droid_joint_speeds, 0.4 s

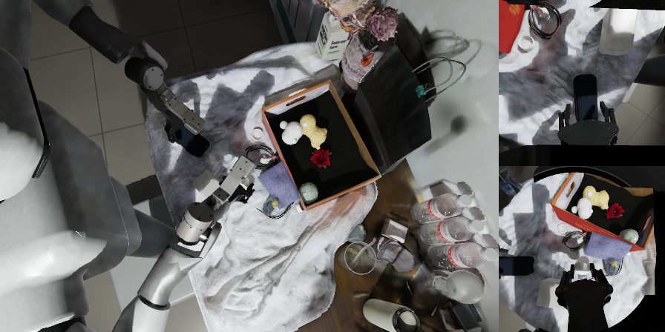R joints -12 15 -35 -121 18 59 -17, 339 -7 94, 58 35 -74, 51 -86 -1, 39. L joints -68 78 112 -127 -57 43 -2, 241 217 56, 13 -26 -96, -87 -50 2, 72. Camera 267 -220 969, 11 27 -96, 92 -39 0

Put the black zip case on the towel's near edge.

[0.45, 0.59, -0.17, -0.25, 1.28, 0.35, -0.71, 1.00, -0.22, 0.42, -0.12, -0.30, 0.15, 0.21, -0.40, 0.00]
